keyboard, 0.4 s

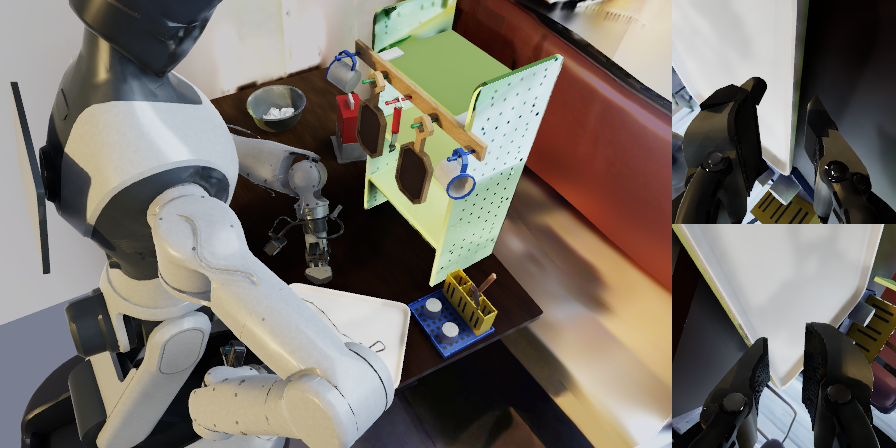R -77 1011 482, 47 64 60, 25 -75 61, 19. L -36 1034 710, 12 74 -66, 16 64 75, 21. Camera 1077, 0 76 65, 100 0 0

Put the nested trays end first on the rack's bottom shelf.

R> a15 f12 s6 k1 q4 l1 x1 L> r1 x1
